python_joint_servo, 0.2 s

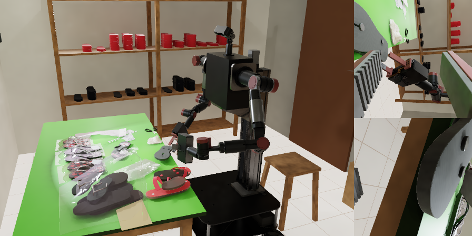R joints 93 -82 -126 -89 6 28 -87, 348 -51 0, 71 48 -51, 43 28 86, 70. L joints -102 -57 113 -86 -117 65 8, 425 218 156, 12 -98 -17, -10 -18 98, 42. Camera 953 1674 868, -33 -88 -34, -94 35 0
right.servo_j([1.625, -1.438, -2.194, -1.560, 0.109, 0.489, -1.526])
right.gripper.move(0.070)
left.servo_j([-1.778, -0.996, 1.978, -1.495, -2.034, 1.142, 0.139])
left.gripper.move(0.042)

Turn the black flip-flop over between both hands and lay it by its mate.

right.servo_j([1.612, -1.448, -2.187, -1.559, 0.083, 0.477, -1.521])
left.servo_j([-1.793, -1.013, 1.980, -1.465, -2.044, 1.166, 0.145])
left.gripper.move(0.040)
